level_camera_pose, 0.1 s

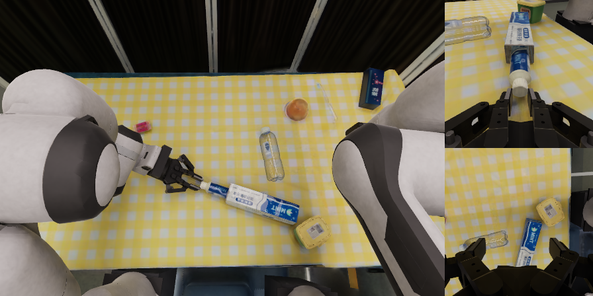R 270 545 169, -2 100 -1, -10 -1 -99, 85. L -86 813 210, 82 51 -26, -31 0 -95, 21. Camera 843, 0 93 38, 100 0 0
R567636292498600499490499401085 L478703302582551474469500405021

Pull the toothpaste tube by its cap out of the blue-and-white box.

L470703305582550473469500405000
